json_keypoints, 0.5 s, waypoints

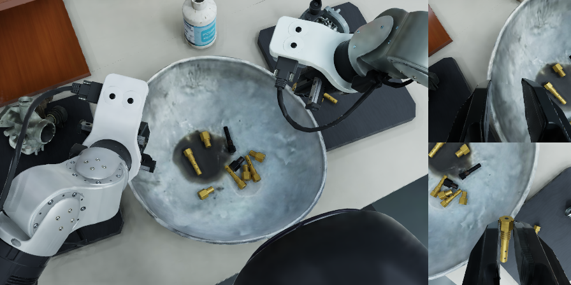R 311 -157 149, 35 27 -90, 76 -64 10, 12. L 353 64 133, 63 -32 -70, -57 -81 -14, 24. Camera 83 60 690, 34 -14 -93, -38 -93 0
{"right": {"points": [269.2, -189.6, 256.5, 298.9, -147.2, 147.1, 322.9, -167.4, 150.4]}, "left": {"points": [277.4, 102.9, 217.6, 340.7, 46.1, 130.2, 366.0, 82.1, 136.4]}}

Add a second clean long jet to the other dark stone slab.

{"right": {"points": [283.8, -264.6, 207.0, 324.2, -238.5, 96.6, 338.6, -251.9, 100.5]}, "left": {"points": [244.4, 17.0, 155.4, 321.3, -29.0, 72.6, 335.3, 13.5, 74.0]}}
